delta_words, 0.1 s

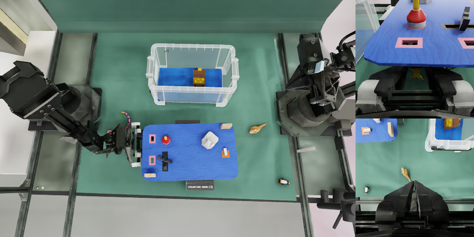R 302 562 268, -43 91 1, 1 0 100, 0. L -83 781 152, 98 18 7, 8 1 -100, 25. Camera 873, -1 95 30, 100 1 0

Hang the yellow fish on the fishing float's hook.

R right 0 tipaway 0 L right 5 down 7 near 1 tipaway 0 close 25
